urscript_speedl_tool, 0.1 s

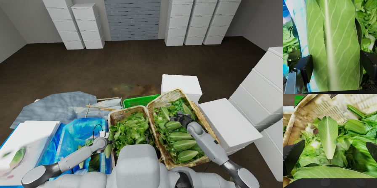R 291 981 634, -24 59 77, 95 -1 30, 100. L -326 1124 426, -7 93 35, 100 5 5, 67. Camera 1616, -1 73 68, 100 2 0

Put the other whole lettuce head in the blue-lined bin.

speedl(in_tool([0.000, 0.000, 0.000, 0.00, 0.00, 0.00]), a=5) # right
rq_move(0) # right
speedl(in_tool([-0.021, -0.134, 0.003, 0.09, 0.03, -0.12]), a=5) # left
rq_move(111) # left
